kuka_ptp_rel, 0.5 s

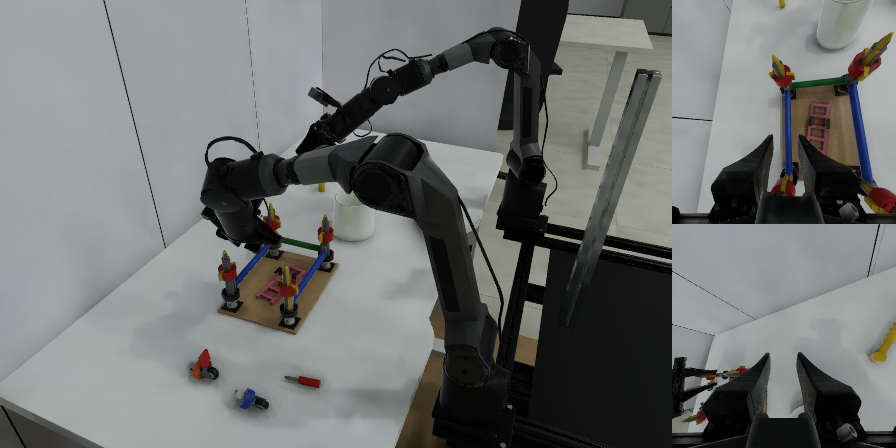R joints 28 103 -73 13 14 27, 450 -75 160, 67 40 -63, 1 -85 -53, 33. L joints 2 108 -85 -34 61 107, 422 214 108, 21 -48 -85, -98 -5 -21, 31. Camera -31 842 643, 34 -77 -55, -91 -41 0

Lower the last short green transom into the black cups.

R: PTP_REL {A1 -6.80, A2 1.93, A3 -5.59, A4 -4.08, A5 8.03, A6 -1.49}
R: GRIP(32.3)
L: GRIP(32.5)
